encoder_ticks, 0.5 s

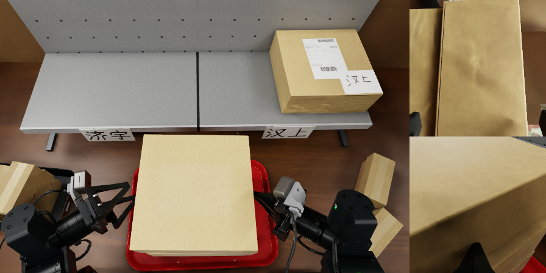R joints -1 30 22 -21 -52 -25, 199 -118 217, 54 78 -31, 82 -57 -1, 0. L joints 29 30 10 -1 81 -68, 198 162 218, 58 -81 -5, 2 -5 100, 93. Camera 51 0 784, 46 -1 -89, 1 -100 1
2034,2387,2296,1807,1460,1767,0,2379,2392,2160,2042,2969,1270,93

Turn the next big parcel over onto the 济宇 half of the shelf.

2201,2381,2278,1894,1612,1866,0,2379,2392,2160,2043,2969,1270,93
